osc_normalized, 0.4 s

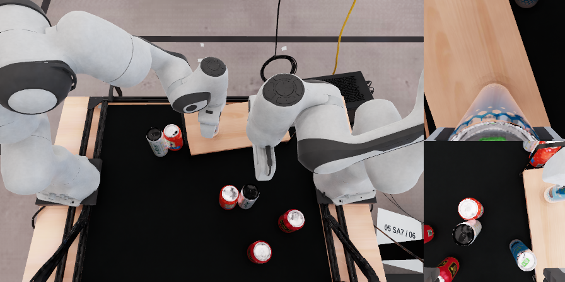R -1 -133 350, 1 2 -100, 100 3 1, 77. L 194 -16 166, 0 1 -100, -99 16 0, 53. Camera -287 -4 1050, 40 -1 -91, -1 -100 1

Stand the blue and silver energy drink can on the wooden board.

[0.000, 0.000, 0.000, 0.000, 0.000, 0.000, -0.98, 0.002, 0.005, -0.052, 0.000, 0.000, 0.000, 0.69]
